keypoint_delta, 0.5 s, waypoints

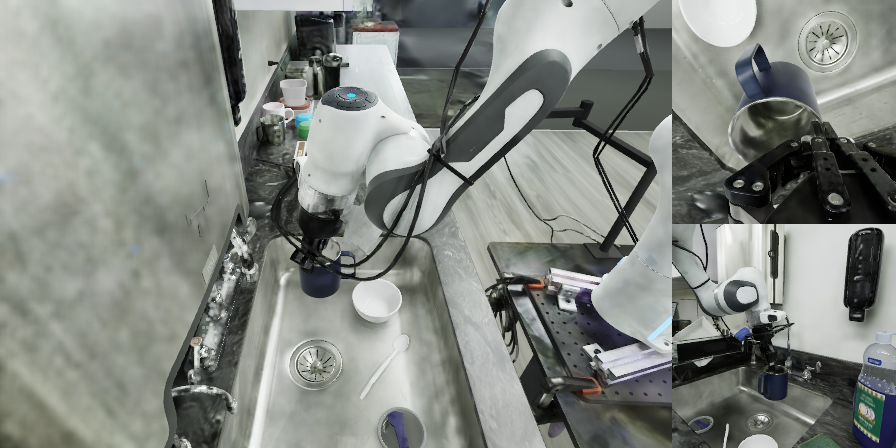R -51 493 498, -20 97 11, -45 1 -90, 6. Camera 736, 0 62 78, 100 0 0

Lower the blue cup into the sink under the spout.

R524551332475500463503500469
